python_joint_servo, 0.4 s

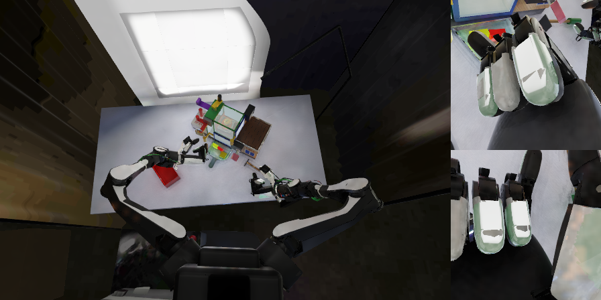R joints -62 -42 36 -88 18 -124, 313 -146 73, 79 -8 -60, 46 -58 67, 33, tips 44 106 74, 49 47 79, 24 79 11, 36 79 -5, 51 78 -21. L joints 49 -61 76 76 -55 116, 456 136 96, 82 -30 -48, -46 -85 -27, 30, tips 20 -104 68, 22 -46 71, 16 -78 7, 32 -76 -5, 50 -74 -17. Camera 6 18 1191, 35 0 -94, 1 -100 1
right.servo_j([-1.075, -0.732, 0.623, -1.527, 0.322, -2.171])
right.gripper.move(0.033)
right.move_thumb(0.044, 0.106, 0.074)
right.move_index(0.049, 0.047, 0.079)
right.move_middle(0.024, 0.079, 0.011)
right.move_ring(0.036, 0.079, -0.005)
right.move_little(0.051, 0.078, -0.021)
left.servo_j([0.848, -1.060, 1.334, 1.321, -0.958, 2.033])
left.gripper.move(0.030)
left.move_thumb(0.020, -0.104, 0.068)
left.move_index(0.022, -0.046, 0.071)
left.move_middle(0.016, -0.078, 0.007)
left.move_ring(0.032, -0.076, -0.005)
left.move_little(0.050, -0.074, -0.017)

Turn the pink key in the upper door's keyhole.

right.servo_j([-0.981, -0.932, 0.477, -1.639, -0.175, -2.067])
right.gripper.move(0.040)
right.move_thumb(0.044, 0.105, 0.074)
right.move_index(0.049, 0.048, 0.079)
left.gripper.move(0.036)
left.move_thumb(0.020, -0.103, 0.068)
left.move_index(0.022, -0.047, 0.071)
